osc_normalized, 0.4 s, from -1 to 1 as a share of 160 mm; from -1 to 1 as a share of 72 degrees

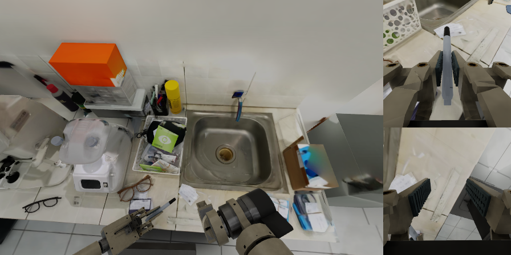R 420 -275 71, 1 0 -100, -94 -34 -1, 51. L 442 -97 51, 46 -64 -61, -81 -58 -1, 12. Camera 441 -234 729, 47 2 -88, 2 -100 -1

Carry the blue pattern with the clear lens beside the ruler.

[-0.141, -0.615, -0.074, 0.000, 0.004, -0.015, -0.74, 0.102, -0.005, -0.113, -0.005, 0.004, 0.180, 1.00]
